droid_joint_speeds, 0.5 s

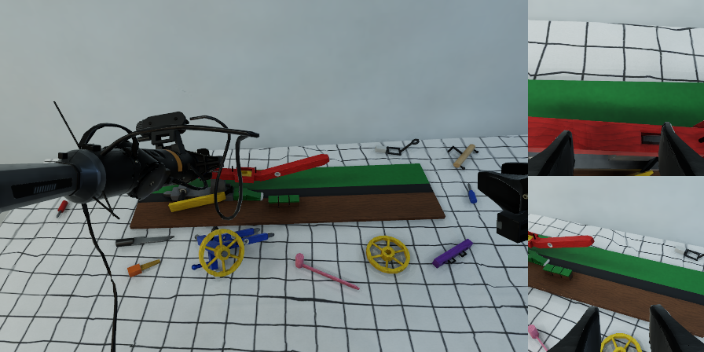R joints 18 39 -41 2 30 -1, 241 -209 291, 86 30 -42, 33 -94 1, 26. L joints -14 102 -62 26 3 -42, 471 174 118, 74 -18 -65, -7 -98 19, 44. Camera -9 26 550, 72 3 -70, 0 -100 -5

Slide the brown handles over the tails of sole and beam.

[0.00, 0.00, 0.00, 0.00, 0.00, 0.00, 0.73, 0.35, -0.03, 0.31, -1.19, -0.60, 1.30, 0.69]
